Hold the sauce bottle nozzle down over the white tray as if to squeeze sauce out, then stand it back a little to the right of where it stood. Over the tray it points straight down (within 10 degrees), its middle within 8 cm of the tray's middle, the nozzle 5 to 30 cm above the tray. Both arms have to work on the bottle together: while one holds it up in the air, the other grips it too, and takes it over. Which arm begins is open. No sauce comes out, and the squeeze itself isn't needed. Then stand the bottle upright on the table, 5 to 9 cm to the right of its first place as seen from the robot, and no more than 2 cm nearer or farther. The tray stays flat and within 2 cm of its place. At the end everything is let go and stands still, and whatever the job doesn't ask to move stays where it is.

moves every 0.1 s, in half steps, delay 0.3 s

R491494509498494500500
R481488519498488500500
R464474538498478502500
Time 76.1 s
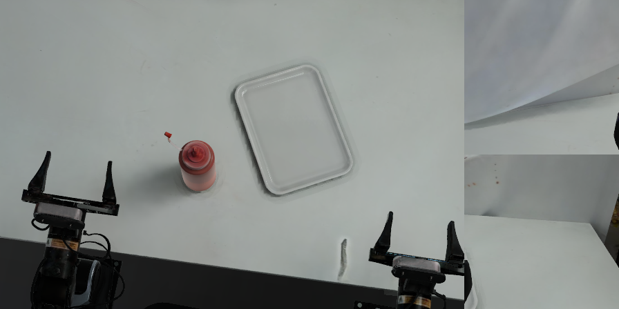C575 R589806305517512598598491484100 L437796329513496599598517488099

R449460551500472502500
R462460540504478501500
R456466543505478503500
R449472549501476504500
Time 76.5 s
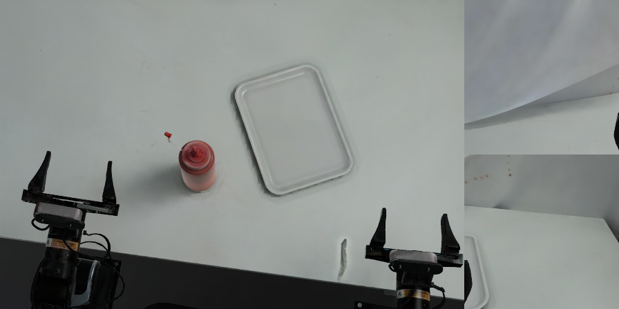C575 R585807308509517598599491492100 L437796329513496599598517488099

R440472556501474504500
R436474557501474504500
R432480555503474504500
R430484554501474504500
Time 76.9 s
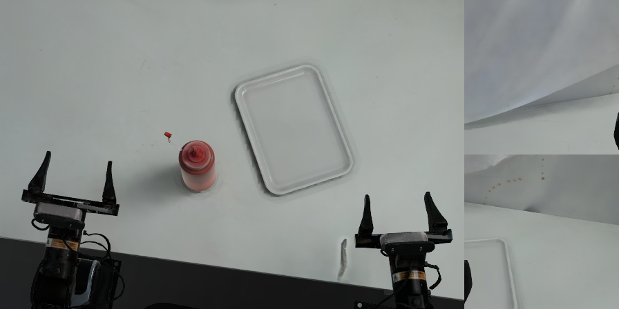C575 R575804317492520598599492509100 L437796329513496599598517488099

R427490552501476504500
R425494548501476506500
R424498546503478504500
R423504541503478504500
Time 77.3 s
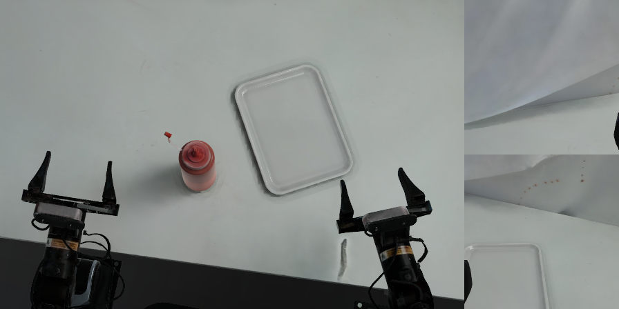C575 R564804325478523595597495524100 L437796329513496599598517488099

R421508537502478502500
R422510535500480502500
R422516531500480502500
R423520524501480504500
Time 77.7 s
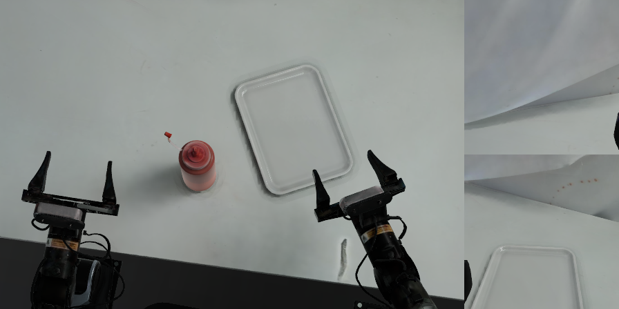C575 R551807332465525590593496537100 L437796329513496599598517488099

R423520522503482504500
R422524517503482504500
R421528513502482502500
R425530510500482502500
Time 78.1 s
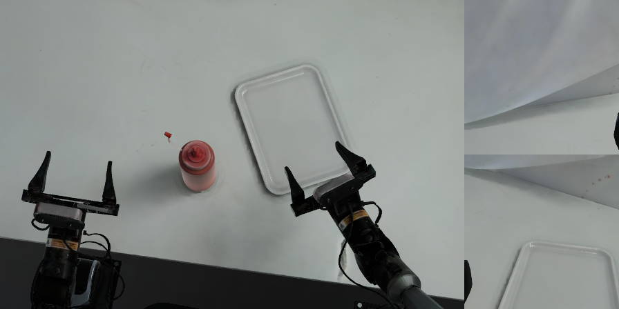C575 R538814335455529584588497548100 L437796329513496599598517488099

R426532506500484502500
R425534502501484504500
R427536497503484504500
R430538493503484504500
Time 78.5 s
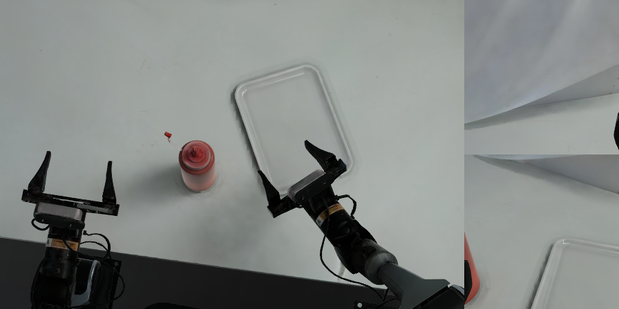C575 R526821336446531578582498557100 L437796329513496599598517488099

R432540491502484502500
R433540488500484502500
R439540485501486504500
R447538484501488504500
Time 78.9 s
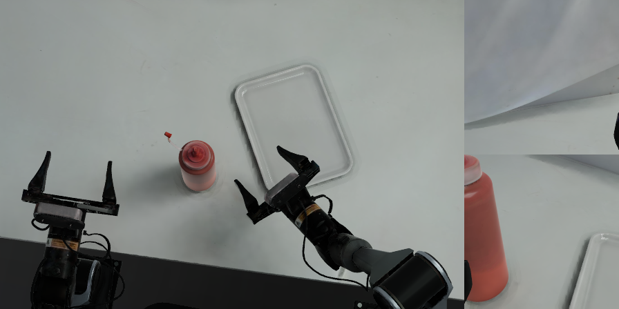C575 R515829334439533572576499565100 L437796329513496599598517488099

R455530485503490504500
R464522490503492504500
R471516495503494504500
R477510496503496504500
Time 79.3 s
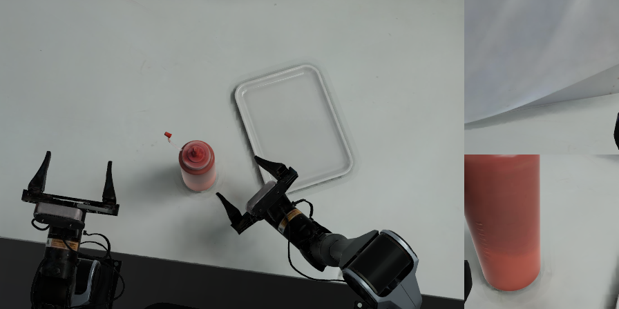C575 R505839330433535565569499572100 L437796329513496599598517488099

R479508495
R483504497503498504500
R486502498503498504500
R486502498
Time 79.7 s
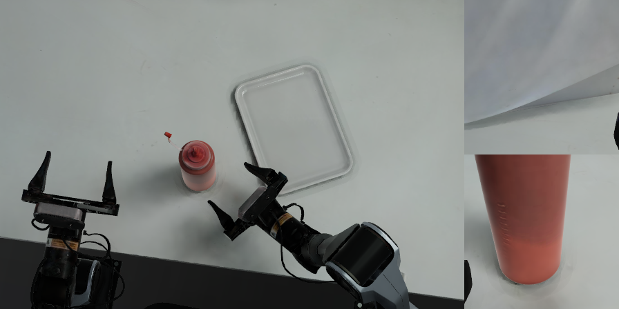C575 R501843328431535563567499574100 L437796329513496599598517488099

R486502498503496504500
R486502500
R488498502
R490494502
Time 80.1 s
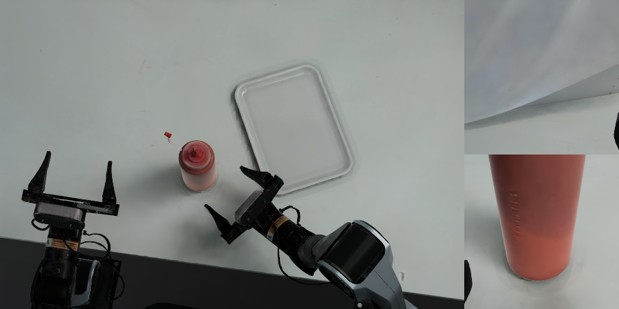C575 R500845327430535562566499575100 L437796329513496599598517488099

R492490503
R494490503
R495490505
R495490505
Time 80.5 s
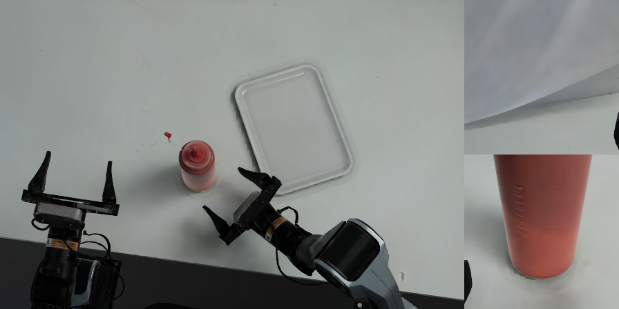C575 R499846326430535561565499576100 L437796329513496599598517488099

R496492503
R498496502
hold
hold
hold
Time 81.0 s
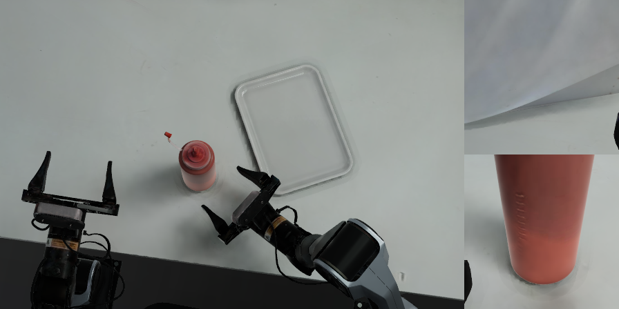C575 R498845327429534562565499576100 L437796329513496599598517488099

hold
R489498510503500504500
R478494518505500507500
R464496528505500507500
R460498531505500507500
R462502528505500505500
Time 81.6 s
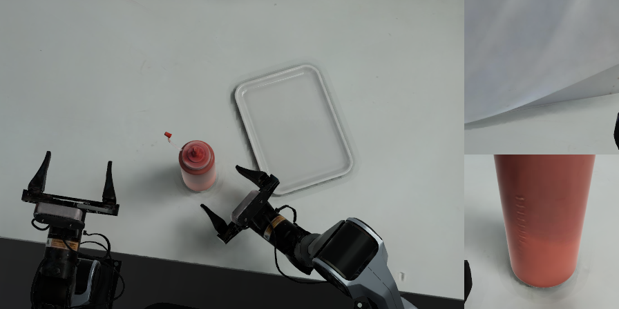C575 R497845328428532562565499576100 L437796329513496599598517488099

R475506520
R478506516
R482508513
R483510511
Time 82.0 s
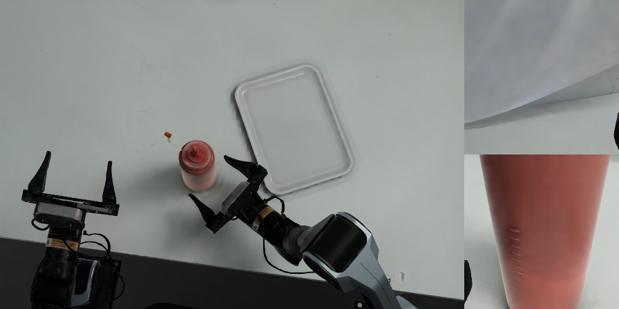C575 R491844333427527563565500576100 L437796329513496599598517488099

R485512508
R489512508
R489512508
R489512508
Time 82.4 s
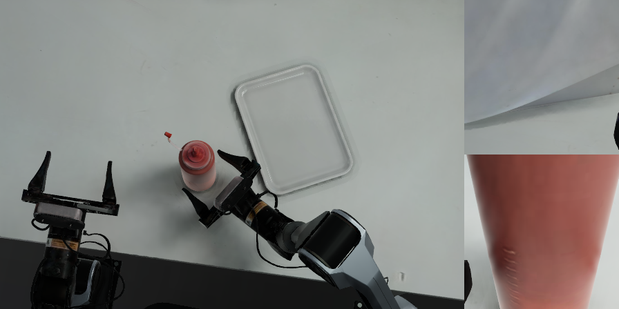C575 R488844336427525563565500576100 L437796329513496599598517488099

R491512506
R494512503497500496460
R498510500497500496460
R500508498497500496470
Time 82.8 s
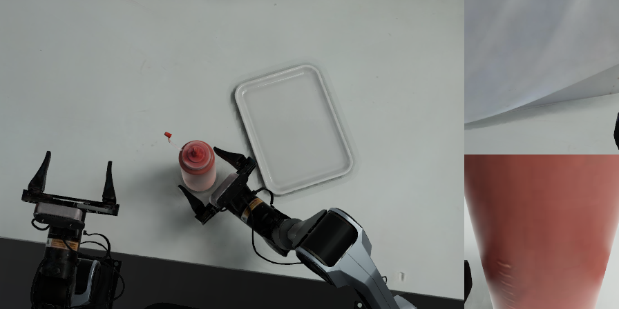C575 R486845337427525563565500576100 L437796329513496599598517488099

R500508498497500496486
R500508498497500496486
R502508498497500496486
R502508498
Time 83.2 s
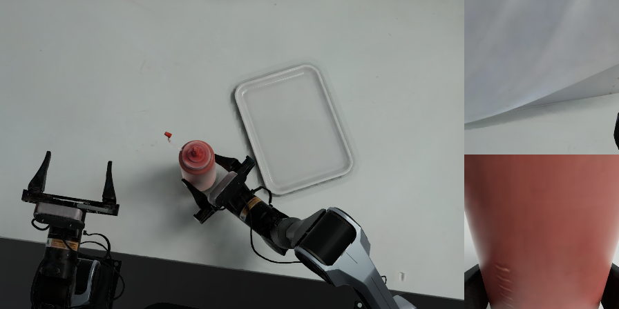C575 R486845338427525563565500576070 L437796329513496599598517488099

R501508496
R501508496
R502506498
R502506498
R502506498
R502506498
R502506498
R502506498
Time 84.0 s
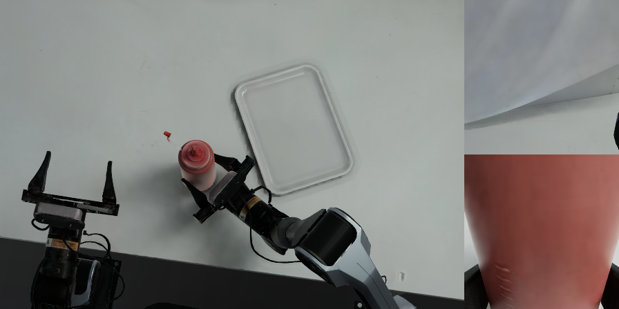C575 R485845338427526563565500576070 L437796329513496599598517488099

R502506498
R502506498
R502506500
R502504500
R502504498
R502504498
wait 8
R502488500
R502474500
R507444503502500502490
R509418509503498506490
R515378518513496508490
R519340531526494512490
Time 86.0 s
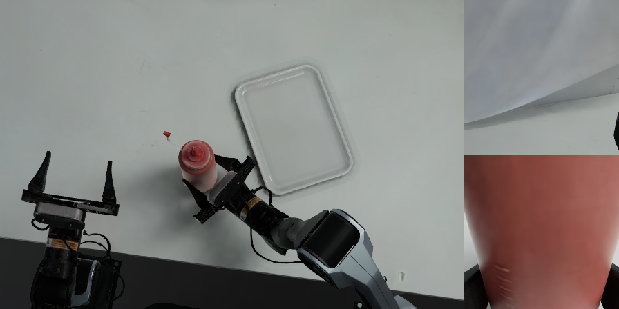C575 R487845337428530562565500576070 L437796329513496599598517488099

R509354531529494516490
R513350532536490512490
R523342533544488509490
R537324541554484506490
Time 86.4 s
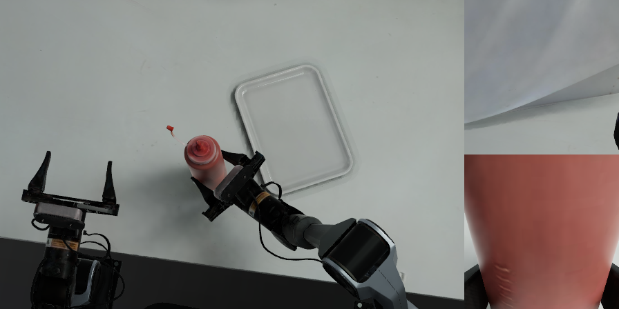C575 R491836338428534561564497577070 L437796329513496599598517488099

R523354531546488507490
R525352530550486506490
R532340535556486505490
R523354531550488508490
